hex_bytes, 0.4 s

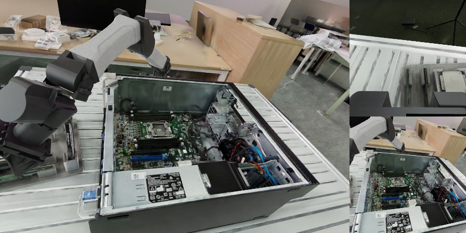R -260 421 240, -62 69 -37, -43 9 90, 16. Camera 464, 14 62 77, 98 -22 0

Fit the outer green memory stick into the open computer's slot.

8008168087FD7FA7FDC7B
